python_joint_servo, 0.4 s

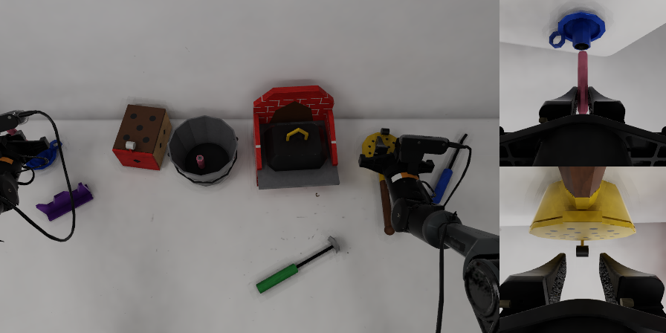R joints 3 124 -61 13 -35 -7, 541 -304 71, 90 -9 -43, 10 100 0, 35. L joints 21 123 -72 -4 -15 2, 535 485 114, 80 32 -50, -36 93 1, 14. Camera 143 -3 776, 44 0 -90, 0 -100 0
right.servo_j([0.048, 2.173, -1.067, 0.222, -0.609, -0.115])
right.gripper.move(0.035)
left.servo_j([0.363, 2.140, -1.264, -0.076, -0.256, 0.032])
left.gripper.move(0.014)

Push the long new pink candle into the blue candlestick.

right.gripper.move(0.036)
left.servo_j([0.362, 2.177, -1.255, -0.062, -0.308, 0.014])
left.gripper.move(0.000)
